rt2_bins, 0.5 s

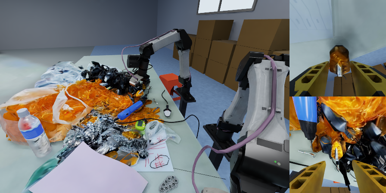R 352 -190 124, 17 -20 -96, 80 -55 26, 61. L 165 545 44, -18 18 -97, -61 -79 -3, 48. Camera 421 641 503, -11 -87 -49, -99 13 -1

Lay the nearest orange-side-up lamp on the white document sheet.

0 128 128 128 128 129 128 90 128 128 117 127 128 128 154
